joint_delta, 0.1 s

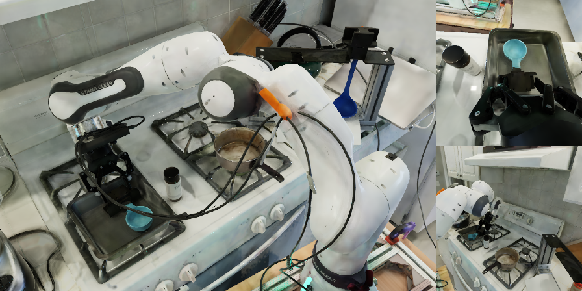R joints 16 51 24 -72 -1 86 30, 460 376 60, -61 -6 -79, -14 99 3, 71. Camera -271 481 884, 63 -37 -68, -51 -86 0

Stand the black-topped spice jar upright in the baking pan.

R492467506484490496471499
